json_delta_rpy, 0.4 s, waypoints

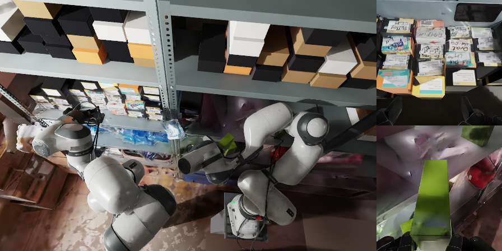R 257 -130 469, 52 -48 -71, -66 -75 2, 43. L 348 522 685, 85 0 -52, 0 100 0, 89. Camera -181 19 1520, 49 2 -87, 7 -100 2

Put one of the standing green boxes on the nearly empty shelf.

{"right": {"position": {"x": 38.5, "y": -46.9, "z": 32.9}, "rotation": {"roll": 0.2, "pitch": -0.1, "yaw": -4.5}, "grip": 0.03}}
